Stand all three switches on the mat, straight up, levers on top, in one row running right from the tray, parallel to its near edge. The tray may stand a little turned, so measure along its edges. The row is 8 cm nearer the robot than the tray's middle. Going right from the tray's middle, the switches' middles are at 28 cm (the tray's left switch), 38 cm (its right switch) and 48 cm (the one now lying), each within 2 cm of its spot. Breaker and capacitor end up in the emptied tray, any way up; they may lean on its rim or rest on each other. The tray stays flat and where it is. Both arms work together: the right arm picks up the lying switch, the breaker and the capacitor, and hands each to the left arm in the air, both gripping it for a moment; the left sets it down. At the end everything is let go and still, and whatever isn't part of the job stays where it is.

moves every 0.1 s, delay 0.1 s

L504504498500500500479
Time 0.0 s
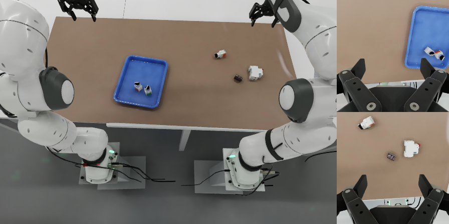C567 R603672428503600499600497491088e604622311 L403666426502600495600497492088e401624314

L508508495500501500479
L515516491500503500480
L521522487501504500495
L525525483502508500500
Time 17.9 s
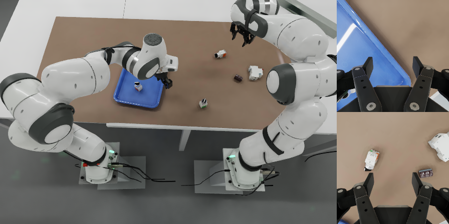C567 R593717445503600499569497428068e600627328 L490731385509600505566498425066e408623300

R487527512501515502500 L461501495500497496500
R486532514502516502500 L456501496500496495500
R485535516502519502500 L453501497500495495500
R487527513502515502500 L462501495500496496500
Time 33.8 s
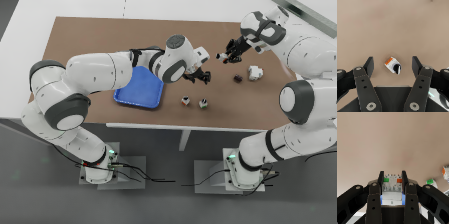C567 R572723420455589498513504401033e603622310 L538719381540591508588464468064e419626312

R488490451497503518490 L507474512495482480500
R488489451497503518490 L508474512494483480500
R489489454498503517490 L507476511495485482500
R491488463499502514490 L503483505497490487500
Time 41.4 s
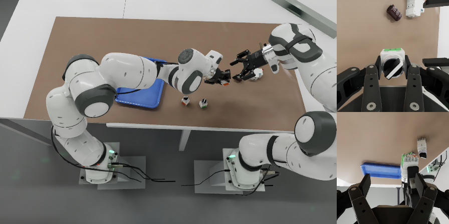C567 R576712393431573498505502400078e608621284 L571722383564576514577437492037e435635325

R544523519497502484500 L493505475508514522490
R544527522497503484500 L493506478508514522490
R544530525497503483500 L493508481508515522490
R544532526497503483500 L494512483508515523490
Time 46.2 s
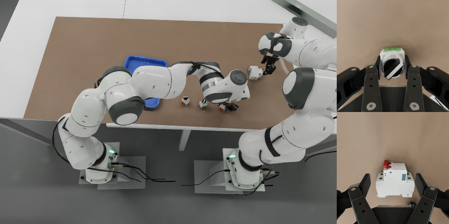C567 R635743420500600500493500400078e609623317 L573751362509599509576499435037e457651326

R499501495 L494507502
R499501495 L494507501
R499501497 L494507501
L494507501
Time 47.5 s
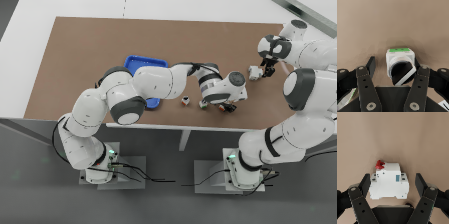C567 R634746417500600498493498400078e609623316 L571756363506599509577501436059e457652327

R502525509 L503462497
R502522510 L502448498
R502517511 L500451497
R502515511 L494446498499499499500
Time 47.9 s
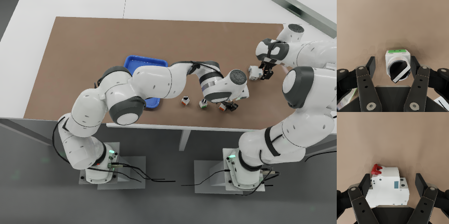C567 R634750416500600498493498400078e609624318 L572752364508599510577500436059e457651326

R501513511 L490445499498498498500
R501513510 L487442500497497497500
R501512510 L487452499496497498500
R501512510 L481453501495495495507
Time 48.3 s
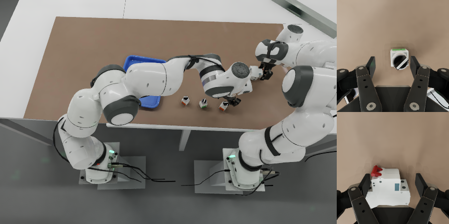C567 R634752416500600498493498400078e609624319 L572740365509599512577501437059e454647325

R501512510 L477454502494493492507
R501512510 L472452505493491490507
R501512510 L475458502494493490500
R501511510 L471459503494492489500
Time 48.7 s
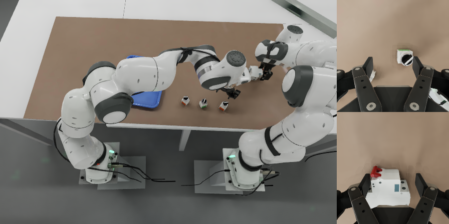C567 R634752416500600498493498400078e609624319 L568728371514598511582495442066e447642324

R501511510 L469461503494492488500
R501511510 L466460506494491487500
R500510509 L470466504495493490500
R500507507 L469464505495493489500
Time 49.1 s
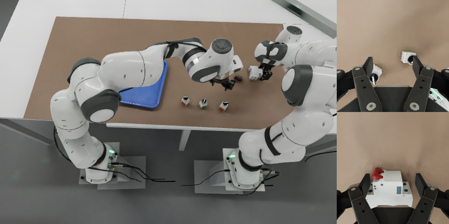C567 R635754417501600499493499400078e609625320 L561719376523597510586485451066e438635322

R499503506 L469463505494493488500
R499499505 L470464506494493488500
R499496504501500501460 L467465509495493488500
R499495503501500500460 L466466509495493488500
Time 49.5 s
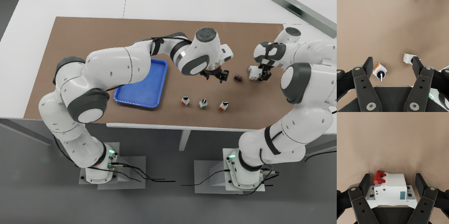C567 R635756418500600499492499400078e610625323 L555712381530595508587476458066e431631320

R499496500500500500460 L466469509495493488500
R499497499500500500460 L465471510495493488500
R499497498500500500460 L465473510495493488500
R499497498499500500460 L466475511495493488500
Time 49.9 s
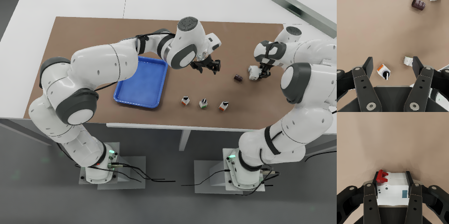C567 R635755419500600500492500400046e610625323 L546706387538592507588466466066e424628317

R499496498499500500460 L466477511495493488500
R499495498499500500460 L466479511495493488500
R499490498 L466481511495494487500
R499484498 L466483511495494487500
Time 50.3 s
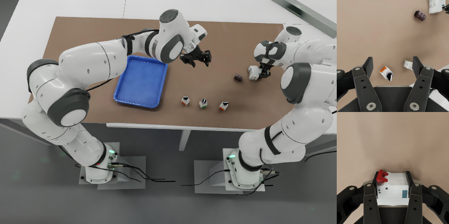C567 R635755419500600500492500400046e610625323 L537702395546589506587457475066e418626314

R498469497 L466485512495494487500
R497456496 L467486512495494488500
R497459495 L477486505496496490500
R491455493500499501490 L481486502497496491500
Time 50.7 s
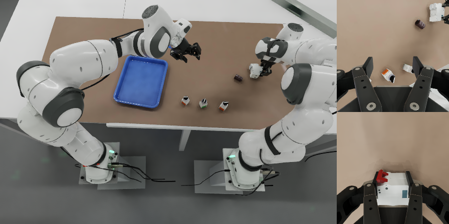C567 R635750420500600500492500400046e609625321 L526701403555584505583447485066e413625312

R485454492500497501490 L485486500497497491500
R479451491499496502490 L484486501496497490500
R483460492499497502490 L487486499497498492500
R478461492500494504490 L485486501497498492500
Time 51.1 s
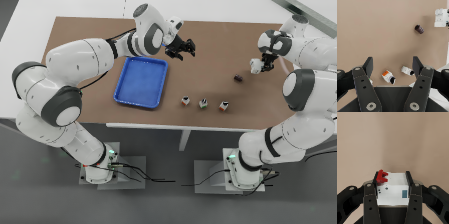C567 R632741421498600500494500400047e608623316 L522701406558581505581442490066e412624312

R473463493500492506490 L484485501497498491500
R469463493499489508490 L482484501496498490500
R465463493500488509490 L477485505495497489500
R463464493500488509490 L473484507494497489500
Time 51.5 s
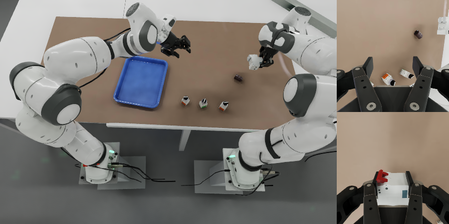C567 R623730421492600500503500400047e607622311 L516701412562578506578438496066e411624313

R463468493500489509490 L471484508495498489500
R463472492500489509490 L471483509495498490500
R463476493501489508490 L476483505497500491500
R463478493501489508490 L482483502498501493500
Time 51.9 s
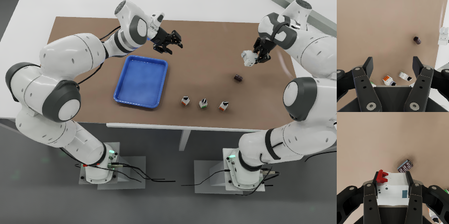C567 R614723422484599499514502401047e606621309 L508702418566575505575434502066e409624314

R462481492501489508490 L493482496499502494500
R461482492501489508490 L500482492499502494500
R461484492502489509490 L505481489499502494500
R461486492502490509490 L506481489499503494500
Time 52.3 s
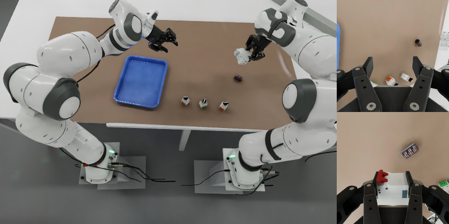C567 R600720422475597499526506404047e605621308 L502702421567574505574433505066e408624314

R462488492502490509490 L506481489499503494500
R462490491502490508490 L506481489500502494500
R462491491502490508490 L504483492500502495500
R461492492502490508490 L502488494500501497500
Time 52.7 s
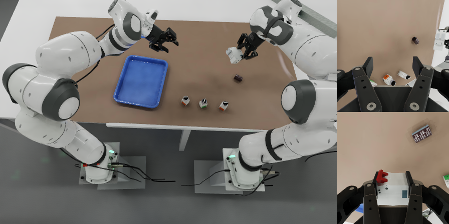C567 R590718423468595499534511407047e605621309 L503700420569573504572431504066e408624314

R461494492502490508490 L501494496
R462495493502490509490
R462497494503490509490 L501503499
R463499494503490509490 L500504500
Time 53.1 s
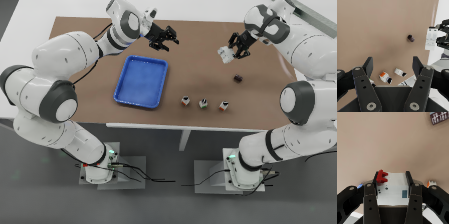C567 R576716423459591499544518412047e604621309 L504696418571570503570429503066e407624312

R462501495503490508490 L500504500
R462502496503490508490 L499503501
R462502498504491508490 L500502502
R462501500505491508490 L500501502
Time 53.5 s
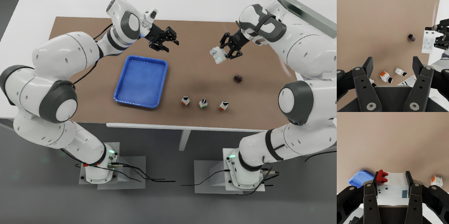C567 R566716422452588497550525417047e603622310 L503697418571571503571429504066e407624312

R462501501505492508490 L501500502
R462500501505492508490
R462500502506492508490 L501500502
R462500502506492508490
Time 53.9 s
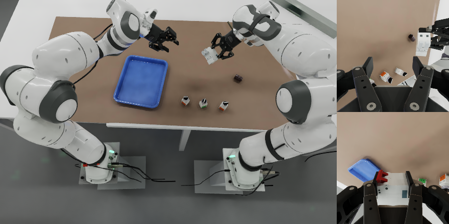C567 R552716422444583497556535425047e601622312 L503697418571571503571429504066e407624312

R462500503506492508490
R461500503506492508490
R461499504506492508490
R460499504506492508490
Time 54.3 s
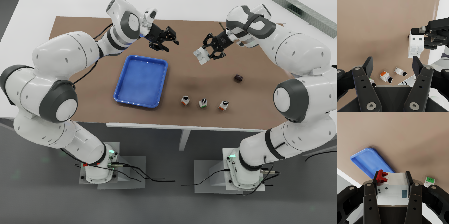C567 R541716422437578497559545433047e600623314 L503697418571571503571429504066e407624312

R461499505506493507490
R463499505506494507490
R472499504504496505490
R476499504503497503490
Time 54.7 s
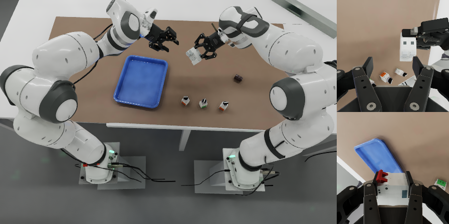C567 R529716423432573496560553440047e598623317 L503697418571571503571429504066e407624312

R480499504502498502490
R481498504
R482498503501499502490
R485499503
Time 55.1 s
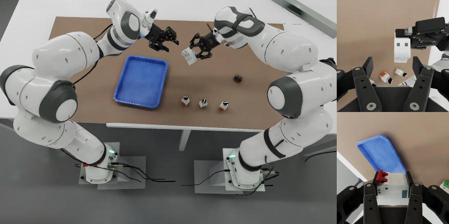C567 R524716423431572496561555443047e597624318 L503697418571571503571429504066e407624312

R487499503
R488499503
R488499503
R488499503
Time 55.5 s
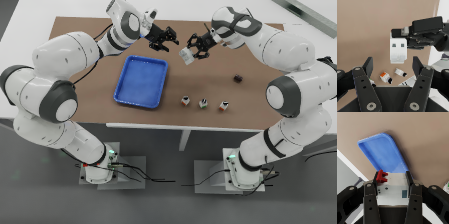C567 R520716423430571496561556444047e596625320 L503697418571571503571429504066e407624312

R490499503
R493499503
R496499503
R497498502
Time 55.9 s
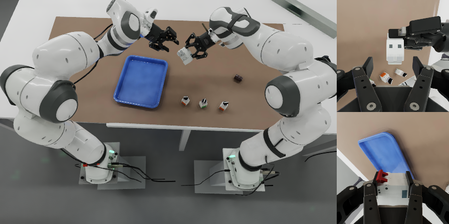C567 R518716423430571496561557445047e595625320 L504697419571571503571429504066e407624312

R497498502
R497498502
R498499501
hold
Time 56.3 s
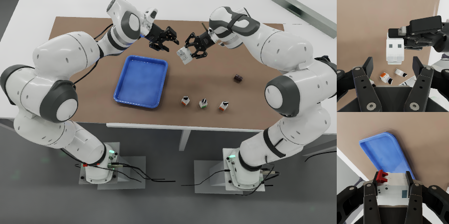C567 R518716424430571496561557444047e595625320 L504697419571571503571429504066e407624312

hold
hold
hold
hold
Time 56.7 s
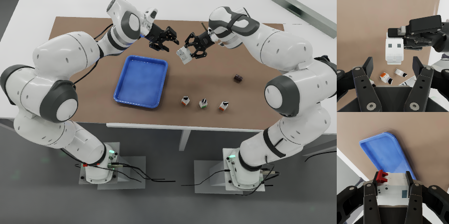C567 R517716424430571496560557444047e595625321 L504697419571571503571429504066e407624312

L505505499
L511509499
L519517500
L525523501
L525524503
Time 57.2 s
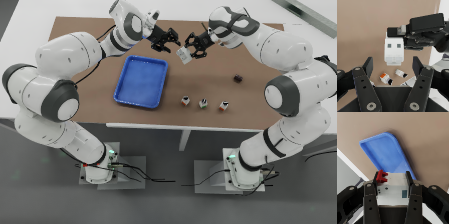C567 R517716424430571496560556443047e595625321 L506699418570571503571430503066e408624313

L523523504
L518517505
L514512505
L511508504
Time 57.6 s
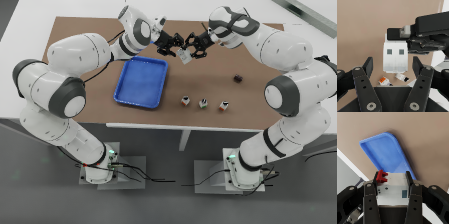C567 R517716424430571496560556443047e595625321 L513707418570571503571430504066e412625317

L508505503
L507503502
L505502502
L504501502
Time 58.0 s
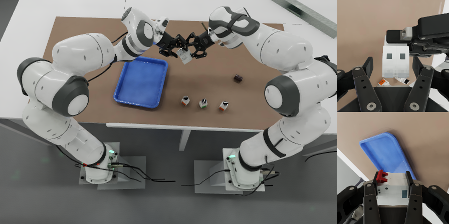C567 R517716424430571496560556443047e595625321 L515709418570571503571430504066e414626319

L503500502
L502499502
L502499502
L502499501501500499460
L501500501501500499460
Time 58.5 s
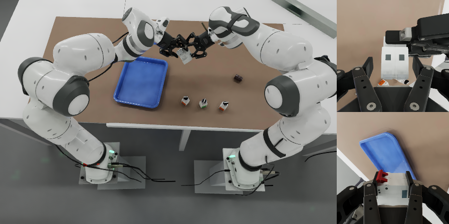C567 R517716424430571496560556443047e595625321 L516709419570571503571430504066e414626319

L501500501501500499460
L500501500500500500460
L499501500500500500463
L499501500500500500463
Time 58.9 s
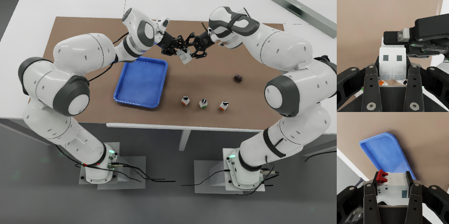C567 R517716424430571496560556443047e595625321 L516709419571570504570429503038e414626319

L499501500500500500463
hold
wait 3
R500499500501500500533
R500499500501500500533
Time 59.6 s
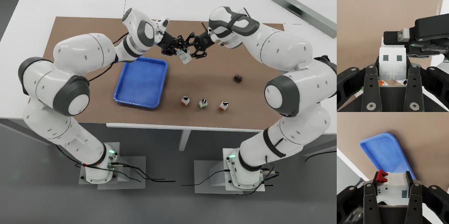C567 R517716424430571496560556443046e595625321 L516709419571570504570429503038e414626319

R500499500501500500533
R500500499501500500526
R505497499500500500514 L500496499
R510493499 L500494499
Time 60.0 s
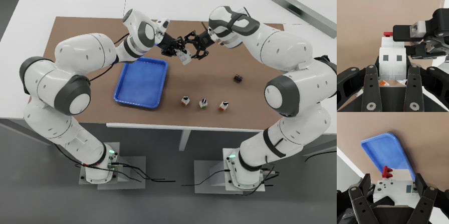C567 R517715425430571497560557444077e595625321 L516710419570571503571430503038e415626320

R520486499 L493495498
R529480497 L487497497
R538483493501497499500 L476501495500500504490
R544488490503495497500 L465505493499500508490
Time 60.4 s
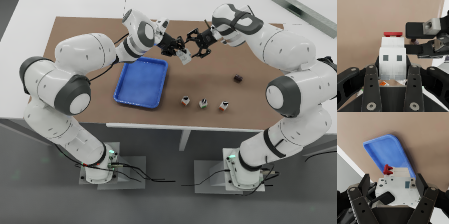C567 R520713426429570498559558443079e596624320 L516710420571571504571429503038e415626320

R546498487507490494485 L457508490499501514490
R546506484509487491485 L452509487498501518490
R545512481511484489485 L450508485497500521490
R545515480513482488500 L450508483496499522490
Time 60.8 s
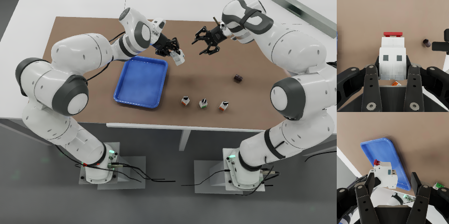C567 R531709426432573499564559450065e598623316 L508714421564577505577436502038e413626319

R545517480513481488500 L450508484496499523490
R545518479513480488500 L449509484496499523490
R546519480513480488500 L449510485496499523490
R545519480513479488500 L448510486496498524490
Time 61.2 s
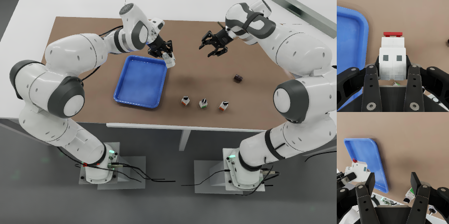C567 R544714424442581498578556473064e600622313 L495718418545589503589455502038e411625317

R545519481512479488500 L448512487497498524490
R545519482512479487500 L448513488497497524490
R545519483512479487500 L450515489498497524490
R545519484512479487500 L451518489498497525490
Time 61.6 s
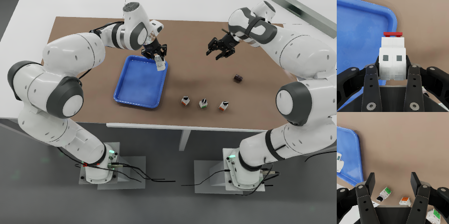C567 R553718421450587497587550494064e601622311 L484722417528596501596472502038e410625316

R546520484511479487500 L456523490498497523490
R546520484511478487500 L461527492499497520490
R546519484510478487500 L468533495499498515490
R545519484509477487500 L473538498499498511490
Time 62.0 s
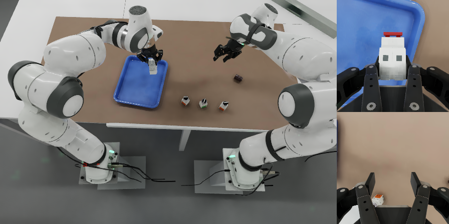C567 R564723418461592498591538518064e602621308 L474727414510600500600490503038e410625316

R545519484509477487500 L480536501500498508490
R545519484508477487500 L484533504501497506490
R545520484507477487500 L487527504502498506490
R544520484507477487500 L489521504502498505490
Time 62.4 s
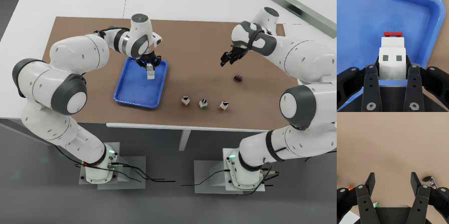C567 R576728416473596498588525541064e603621306 L471737413505600498600495503038e412626319

R544520485506476487500 L489515504502498505490
R543521485506476487500 L489511504502498505490
R542522485505476487500 L489508504502498505490
R540521485504478488500 L490507504502498505490
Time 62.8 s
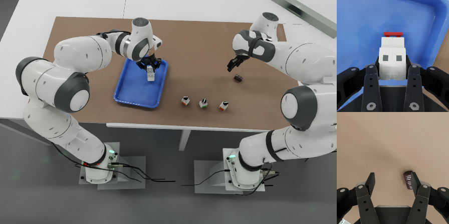C567 R588734414487599499577511563064e603621305 L470743413504600498600496503038e413626321

R531516486502483491500 L490506504502498505490
R527514488502487493500 L489505503502498505490
R524512489502490494500 L489504503502498505490
R523512490502491495500 L489503503502498505490
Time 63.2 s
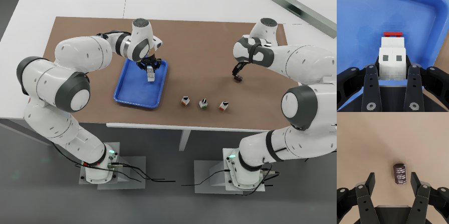C567 R595739412495600499566504575064e604621305 L471743413504600498600496503038e413627321

R521512490501492495500 L489503503502498505490
R519510491501493496500 L489503503502498505490
R517509492501495496500 L490503503502498504490
R517509493501496497500 L492503502501499503490
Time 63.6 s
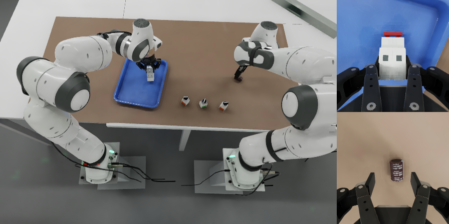C567 R598742410497600499562502578064e604621305 L469744414502600499600498504038e413627321

R517509493501496497500 L495503501
R517509493500497497500 L496503500
R516508494500497497500 L498502499
R513507494500497497500 L498502499
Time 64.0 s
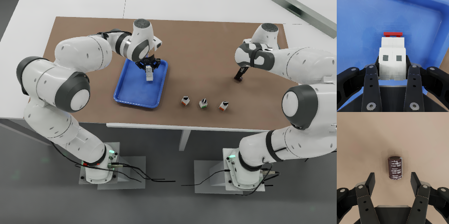C567 R600743410498600500561502579064e604621305 L468744414500600500600500505038e413627321

R511506495501497498500 L498502499
R510506496501498498500 L498502499
R510505496500498498500 L498502499
R510505495500498498500 L498502499
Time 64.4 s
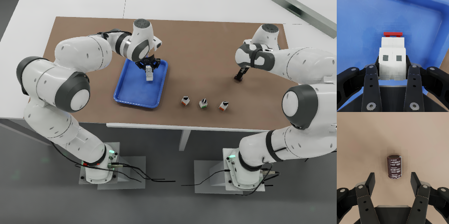C567 R601744409498600500561501579064e604621305 L468744414500600500600500505038e413627321

R508504496 L498502499
R505503497 L499502499
R502501498 L499502499
L499502499
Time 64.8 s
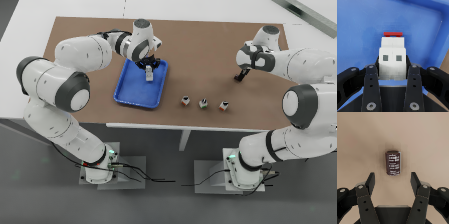C567 R604745408500600500560500580064e604621305 L468744414500600500600500505038e413627321

R499498500 L499502499
R498498500 L499502499
R498498500 L499502499
R499498500 L499502499
R500498500 L499502499
